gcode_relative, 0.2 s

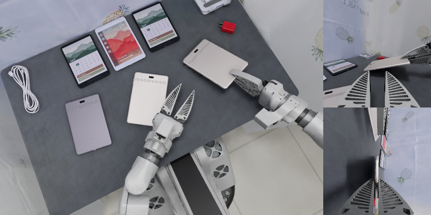R 301 -282 74, 88 34 -33, 31 11 94, 8. L 316 -103 68, 61 -78 -15, -79 -61 0, 39. Base. Camera 168 55 774, 18 -8 -98, -41 -91 0

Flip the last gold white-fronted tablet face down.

T1 G91 G1 X0.3 Y0.3 Z-4.4 A0.0 B0.0 C0.0 S0.0
T2 G91 G1 X-0.9 Y3.0 Z-1.7 A0.1 B0.2 C0.1 S39.5
